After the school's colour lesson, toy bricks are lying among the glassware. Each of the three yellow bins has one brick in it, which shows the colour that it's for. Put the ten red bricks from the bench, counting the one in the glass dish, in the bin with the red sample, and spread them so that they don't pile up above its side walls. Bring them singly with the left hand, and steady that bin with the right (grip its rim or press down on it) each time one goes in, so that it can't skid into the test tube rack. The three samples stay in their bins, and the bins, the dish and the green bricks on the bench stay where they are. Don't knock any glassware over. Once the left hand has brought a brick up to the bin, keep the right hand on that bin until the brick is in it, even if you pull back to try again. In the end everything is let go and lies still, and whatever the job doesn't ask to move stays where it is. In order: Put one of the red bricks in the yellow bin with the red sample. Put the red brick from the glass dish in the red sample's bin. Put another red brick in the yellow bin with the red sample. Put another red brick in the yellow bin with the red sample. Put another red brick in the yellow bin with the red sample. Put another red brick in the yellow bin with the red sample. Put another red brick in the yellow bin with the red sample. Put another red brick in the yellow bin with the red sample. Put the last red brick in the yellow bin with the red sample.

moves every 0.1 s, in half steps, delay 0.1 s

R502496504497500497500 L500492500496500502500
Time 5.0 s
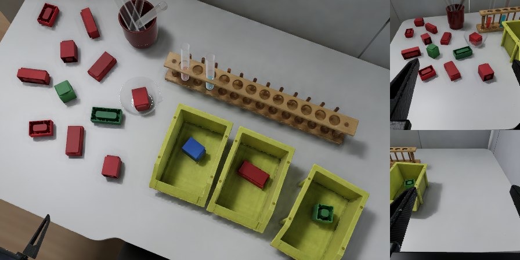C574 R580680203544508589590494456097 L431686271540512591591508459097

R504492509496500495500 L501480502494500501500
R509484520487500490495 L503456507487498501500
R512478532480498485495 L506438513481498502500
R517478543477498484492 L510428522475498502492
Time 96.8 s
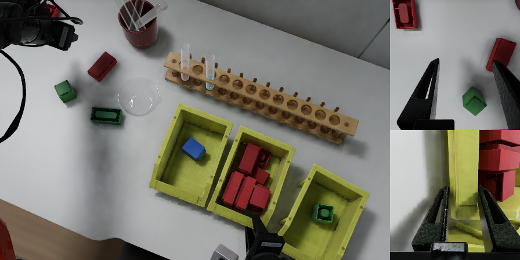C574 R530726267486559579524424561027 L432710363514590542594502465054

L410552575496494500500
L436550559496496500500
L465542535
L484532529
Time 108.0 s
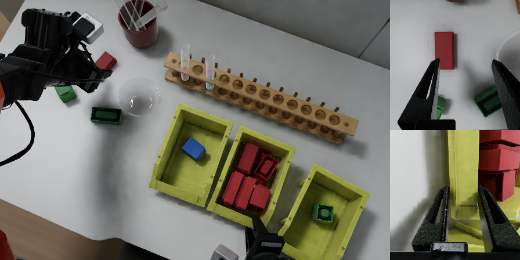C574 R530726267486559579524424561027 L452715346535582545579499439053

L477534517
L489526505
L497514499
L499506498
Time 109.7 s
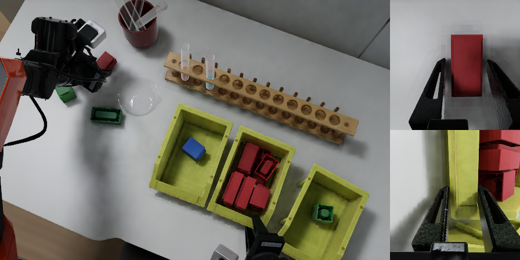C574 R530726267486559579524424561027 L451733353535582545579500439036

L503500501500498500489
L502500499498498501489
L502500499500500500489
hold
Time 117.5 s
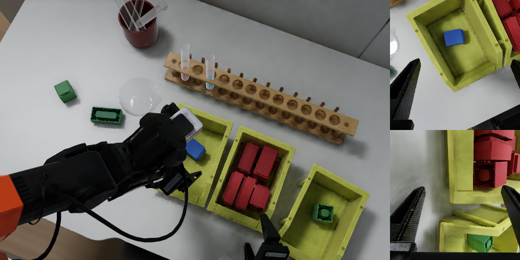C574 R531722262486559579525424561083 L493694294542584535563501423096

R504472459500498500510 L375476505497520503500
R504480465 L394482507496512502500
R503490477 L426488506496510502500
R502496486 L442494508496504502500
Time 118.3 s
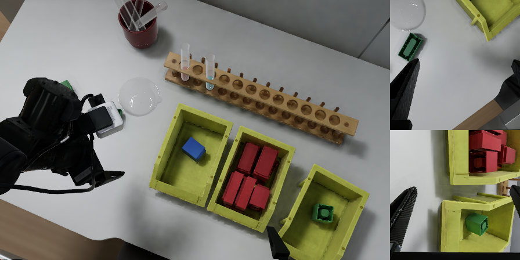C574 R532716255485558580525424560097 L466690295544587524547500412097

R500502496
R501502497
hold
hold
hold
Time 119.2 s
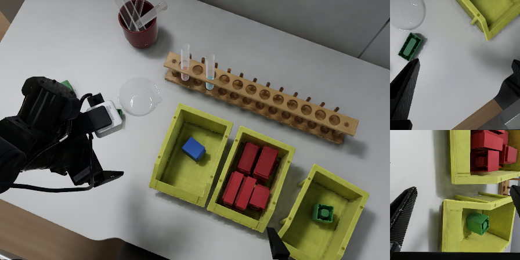C574 R532716255485559579524424561097 L466690295544587523546500411097

hold
hold
hold
hold
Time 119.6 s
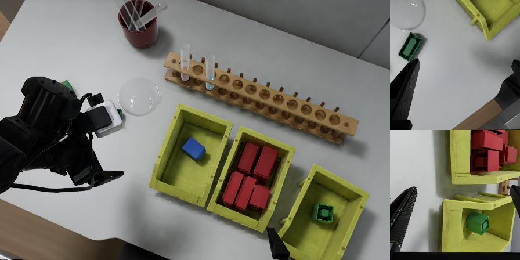C574 R532716255485559579524424561097 L466690295544587523546500411097

hold
hold
hold
hold
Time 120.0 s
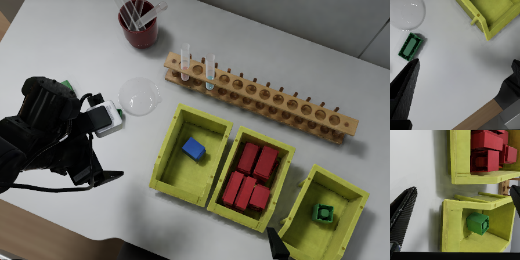C574 R532716255485559579524424561097 L466690295544587523546500411097

done
